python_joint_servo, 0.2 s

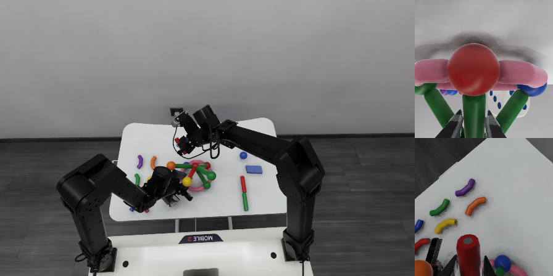R joints 39 109 78 -18 -22 -1, 358 55 186, 24 68 -70, 77 -57 -29, 17. L joints -41 107 25 45 5 -174, 280 37 56, 53 -59 -62, 75 67 1, 17. Camera -101 -23 925, 54 -2 -84, -5 -100 -1
right.servo_j([0.676, 1.904, 1.370, -0.307, -0.385, -0.026])
right.gripper.move(0.017)
left.servo_j([-0.708, 1.868, 0.440, 0.789, 0.081, -3.033])
left.gripper.move(0.017)

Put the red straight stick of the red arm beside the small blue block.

right.servo_j([0.673, 1.914, 1.363, -0.333, -0.373, -0.028])
right.gripper.move(0.000)
left.servo_j([-0.697, 1.869, 0.439, 0.801, 0.096, -3.025])
left.gripper.move(0.000)
